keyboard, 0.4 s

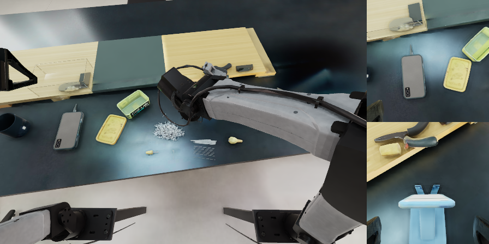R 83 445 320, 37 64 68, 87 1 -48, 85. L -353 240 217, 1 88 48, 100 0 -2, 98. Camera 518, -1 90 44, 100 1 0

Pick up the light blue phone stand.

R> d5 f11 w12 x1
